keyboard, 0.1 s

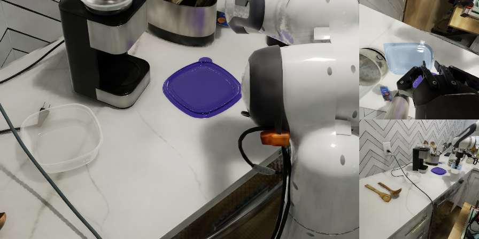R 220 967 1024, 1 100 0, -45 1 -89, 34. Camera 1053, 0 73 68, 100 0 0

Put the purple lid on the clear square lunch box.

> a2 r7 q2 x1
